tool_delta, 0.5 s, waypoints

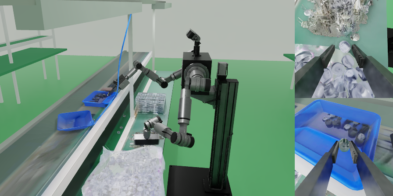R -288 647 1866, -72 66 -21, -28 0 96, 22. L -7 944 1563, -2 84 55, 100 0 4, 37. Camera 973, 0 34 94, 100 0 0

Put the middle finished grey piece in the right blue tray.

R484499515500499499512 L499502510500500500476
